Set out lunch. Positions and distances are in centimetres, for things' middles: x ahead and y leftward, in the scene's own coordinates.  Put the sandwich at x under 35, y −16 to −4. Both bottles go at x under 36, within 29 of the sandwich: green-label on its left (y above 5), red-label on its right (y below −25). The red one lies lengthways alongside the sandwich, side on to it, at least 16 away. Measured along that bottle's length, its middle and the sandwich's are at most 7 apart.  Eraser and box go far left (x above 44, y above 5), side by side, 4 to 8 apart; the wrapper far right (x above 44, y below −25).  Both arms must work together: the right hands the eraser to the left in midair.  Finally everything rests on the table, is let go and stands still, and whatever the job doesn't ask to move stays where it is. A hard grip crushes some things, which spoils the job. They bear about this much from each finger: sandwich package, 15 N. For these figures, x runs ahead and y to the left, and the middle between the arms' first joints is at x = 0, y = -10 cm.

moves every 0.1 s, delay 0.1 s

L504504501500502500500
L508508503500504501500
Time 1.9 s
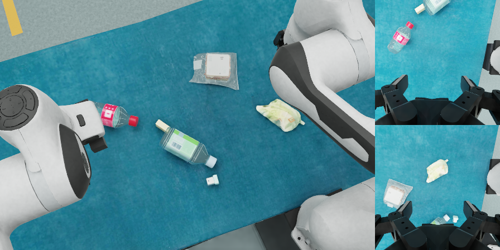C573 R552727344501600496538496408085e597640238 L439723300500600501538501408085e482640188

L518517507501509502500
L526527510501513502500
L533535511501515503500
L536539511501516502500
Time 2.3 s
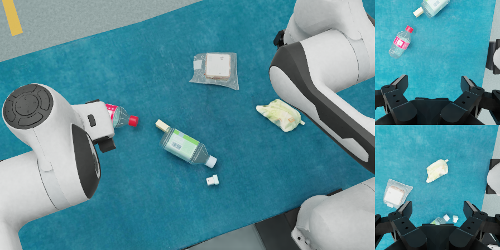C573 R552727344501600496538496408085e597640238 L443726302498600502531503405085e481640188

L536540511501517502500
L536539511501517502500
L536539511501517502500
L536539511501517501500
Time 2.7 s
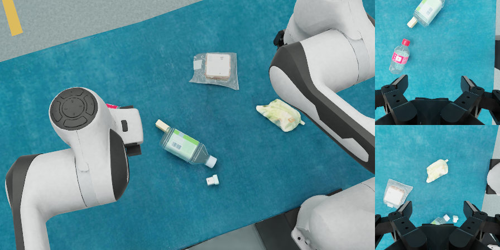C573 R552727344501600496538496408085e597640238 L453735305495600504515505401085e478639190

L537539511501517501500
L536539511501517501500
L537539511501517501500
L537540511501517501500
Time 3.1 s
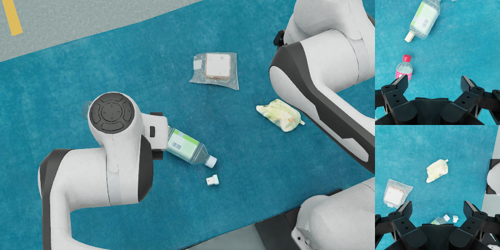C573 R552727344501600496538496408085e597640238 L463745309493600507498507400085e476637195

L537540511501517501500
L536540511501517500500
L536540510501518500500
L535540510501518501500
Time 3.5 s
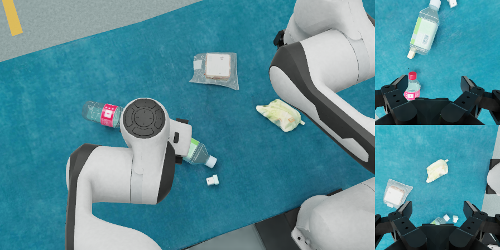C573 R552727344501600496538496408085e597640238 L473754313493599511481509402085e475634204

L534540510501517501500
L532538509501516501500
L525531507500513501500
L521527506500511501500
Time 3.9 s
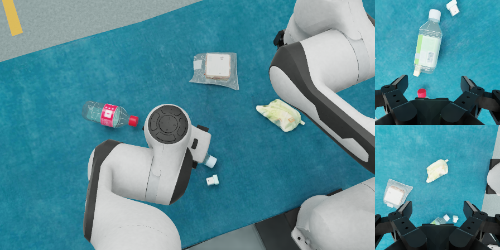C573 R552727344501600496538496408085e597640238 L483764316493599514466511407085e474632215

L518522506500510501500
L516519507501509501500
L515517507501507500500
L512515506500505500500
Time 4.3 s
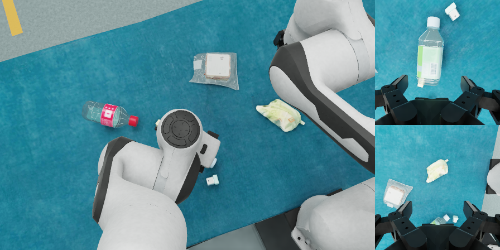C573 R552727344501600496538496408085e597640238 L488769317494599516456512411085e475632223

L509512505500503500500
L508511505500502500500
L507511506500502500500
L508512505500503500500
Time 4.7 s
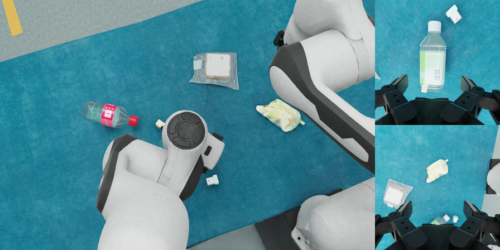C573 R552727344501600496538496408085e597640238 L491772318494598517452512413085e475632227

L508512505
L506510504
L505508503
L503506503
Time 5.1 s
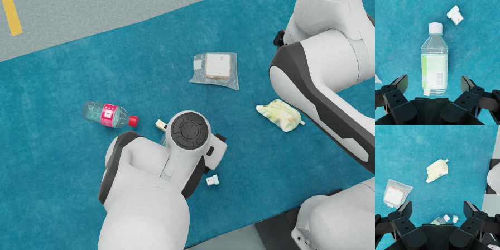C573 R552727344501600496538496408085e597640238 L492773319495598517449512415085e475632230

L502505502
L502505502
L502505501
L502504501
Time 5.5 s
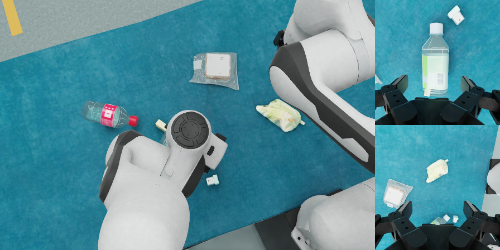C573 R552727344501600496538496408085e597640238 L492774319495598517450512415085e475633231

L501503501
hold
hold
hold
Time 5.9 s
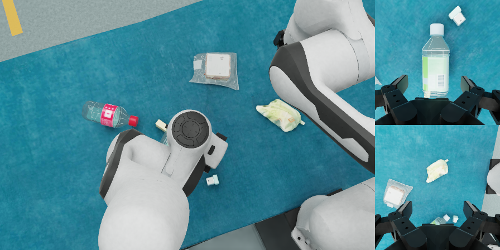C573 R552727344501600496538496408085e597640238 L493775319495598517450512414085e475633232

hold
hold
L501504500501500502500
L501509501501499504500
L501521502501498508500
